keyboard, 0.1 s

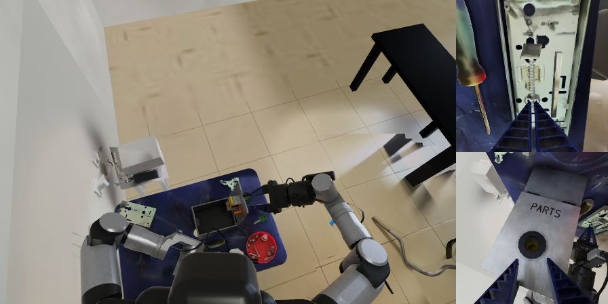R 105 1058 337, -83 56 7, 17 37 -91, 40. L -119 1240 112, 2 100 0, 18 0 -98, 6. Camera 1272, 1 89 46, 100 -1 0

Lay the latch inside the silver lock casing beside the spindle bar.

L> f3 x6
